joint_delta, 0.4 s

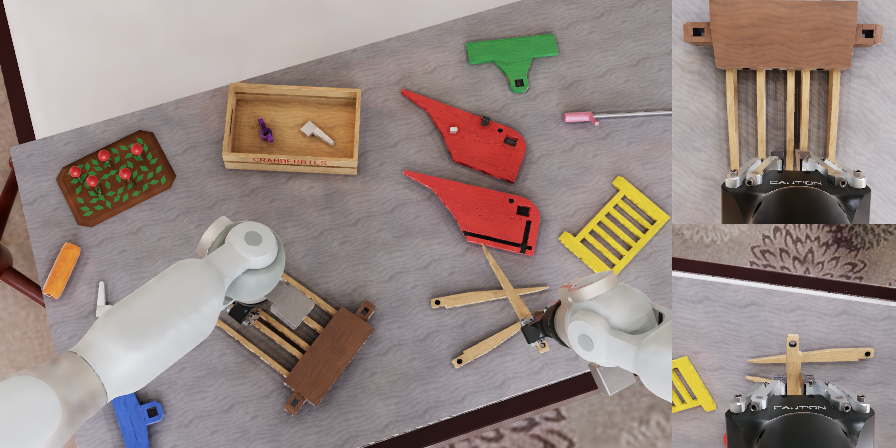R joints 89 27 -149 120 -56 30 -21, 386 -337 148, 26 5 -96, -20 98 0, 17. L joints -40 -72 88 -80 -11 8 65, 511 50 99, 3 3 -100, -62 78 1, 16. Camera 164 15 1458, 32 -8 -95, -25 -97 0

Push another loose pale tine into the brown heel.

R503515509522495488484483 L489504495491496504510499
